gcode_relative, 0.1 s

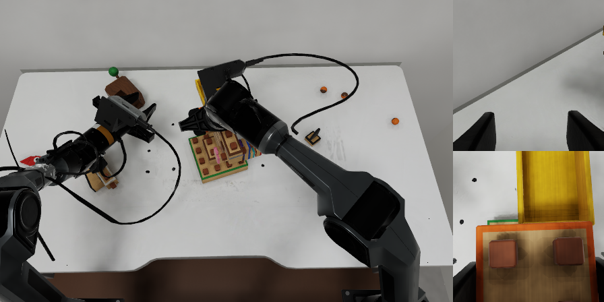R 399 28 205, 47 15 -87, 30 -95 0, 63. L 471 202 163, 80 -51 -31, -57 -81 -14, 45. Camera -1 4 850, 44 0 -90, -2 -100 -1

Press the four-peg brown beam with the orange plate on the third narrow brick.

T1 G91 G1 X0.3 Y0.9 Z0.3 A0.3 B-0.3 C0.0 S22.4
T2 G91 G1 X0.0 Y0.0 Z0.0 A0.0 B0.0 C0.0 S46.0
